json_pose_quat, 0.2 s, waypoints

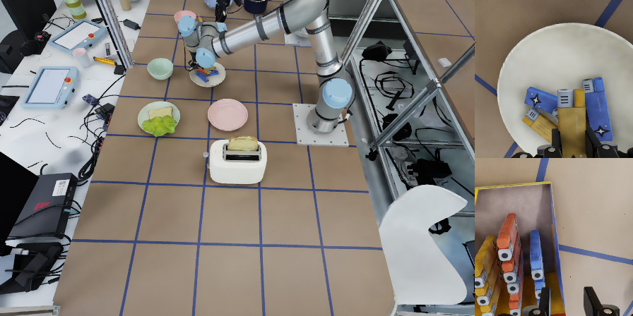R 542 -209 127, 25 20 -95, -30 95 12, 33. L 597 75 84, -15 -33 -93, 78 54 -32, 25. Camera 456 1138 999, -4 -49 -87, -100 -1 5
{"right": {"position": [0.542, -0.209, 0.127], "rotation": [0.139, -0.143, 0.977, 0.080], "gripper": 0.033}, "left": {"position": [0.597, 0.075, 0.084], "rotation": [0.009, 0.442, 0.878, -0.184], "gripper": 0.025}}

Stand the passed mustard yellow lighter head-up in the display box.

{"right": {"position": [0.545, -0.194, 0.135], "rotation": [0.145, -0.120, 0.975, 0.117], "gripper": 0.034}, "left": {"position": [0.595, 0.065, 0.092], "rotation": [-0.003, 0.306, 0.929, -0.207], "gripper": 0.000}}
